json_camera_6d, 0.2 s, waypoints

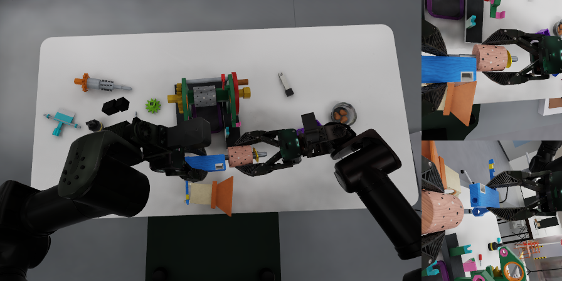R 66 44 745, -96 19 22, -8 -91 42, 55. L -18 57 692, 51 25 82, 6 94 -32, 38. Camera 867, -1 -17 -99
{"right": {"position": [0.066, 0.044, 0.745], "rotation": [-0.281, -0.380, -0.882, -0.079, -0.906, 0.415], "gripper": 0.055}, "left": {"position": [-0.018, 0.057, 0.692], "rotation": [0.855, -0.218, -0.470, 0.063, 0.945, -0.322], "gripper": 0.038}}

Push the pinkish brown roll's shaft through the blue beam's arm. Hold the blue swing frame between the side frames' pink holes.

{"right": {"position": [0.066, 0.044, 0.745], "rotation": [-0.279, -0.379, -0.882, -0.079, -0.907, 0.414], "gripper": 0.042}, "left": {"position": [-0.008, 0.055, 0.689], "rotation": [0.849, -0.229, -0.476, 0.066, 0.940, -0.335], "gripper": 0.025}}
